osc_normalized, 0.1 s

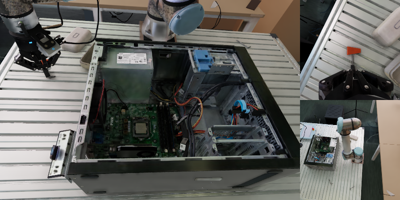R 278 -402 14, 0 0 -100, -43 90 0, 2. Camera 735 -123 484, -59 11 -80, 5 99 10

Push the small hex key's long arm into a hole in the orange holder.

[-0.004, -0.002, 0.014, 0.000, 0.000, 0.000, 1.00]
